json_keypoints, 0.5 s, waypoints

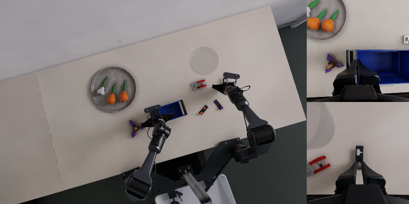R 361 -334 36, 23 -12 -97, -46 -89 1, 13. L 315 87 128, 31 3 -95, 3 -100 -2, 3. Camera 339 94 1481, 4 -1 -100, -28 -96 0
{"right": {"points": [334.0, -319.6, 152.2, 368.8, -319.6, 36.2, 353.6, -349.0, 36.4]}, "left": {"points": [278.4, 83.4, 242.0, 315.5, 75.8, 127.5, 314.7, 98.4, 128.0]}}

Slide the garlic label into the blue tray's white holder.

{"right": {"points": [370.5, -291.5, 225.9, 438.4, -293.4, 126.5, 438.4, -313.3, 128.9]}, "left": {"points": [330.0, 90.6, 287.6, 368.6, 49.5, 181.2, 365.0, 68.1, 174.6]}}
